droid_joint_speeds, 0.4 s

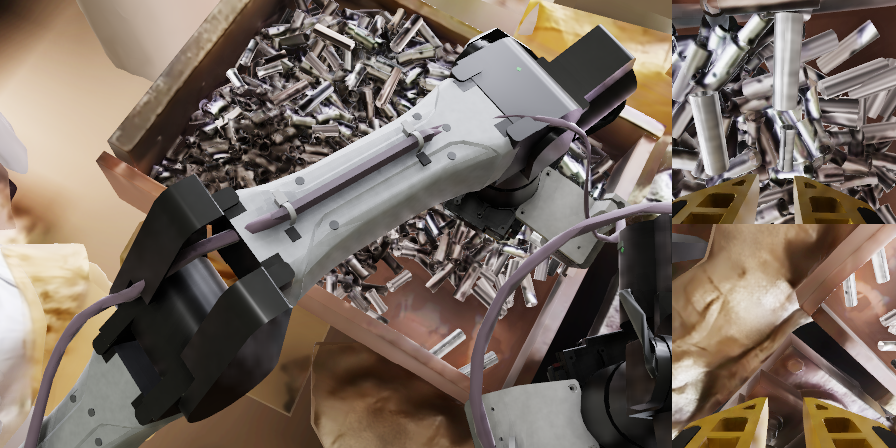R joints 9 79 60 -69 0 -109, 228 -193 120, 4 2 -100, 88 47 5, 17. L joints -38 145 135 -67 2 72, 423 -108 53, 16 -15 -98, -92 33 -20, 17. Camera 108 -28 702, 36 10 -93, 27 -96 0

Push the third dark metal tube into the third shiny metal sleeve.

[0.00, 0.00, 0.00, 0.00, 0.00, 0.00, 0.82, 0.00, 0.10, 0.09, -0.03, 0.01, 0.02, 0.82]
